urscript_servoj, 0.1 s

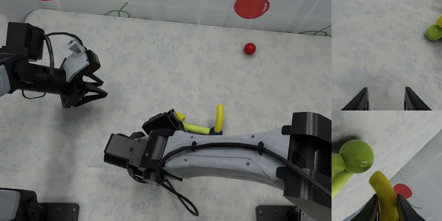R joints 74 110 69 -43 56 -48, 230 -13 78, 81 -18 -56, 55 56 61, 19. L joints -4 86 49 -32 45 50, 296 169 102, 21 -72 -66, -91 -39 14, 36. Camera -20 -1 678, 41 1 -91, 1 -100 -1
servoj([1.2895, 1.9197, 1.1956, -0.7572, 0.9713, -0.8399]) # right
rq_move(205) # right
servoj([-0.0741, 1.5015, 0.8609, -0.5528, 0.7837, 0.8764]) # left
rq_move(162) # left

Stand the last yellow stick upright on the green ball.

servoj([1.2903, 1.9218, 1.1909, -0.7346, 0.9661, -0.8375]) # right
rq_move(243) # right
rq_move(161) # left
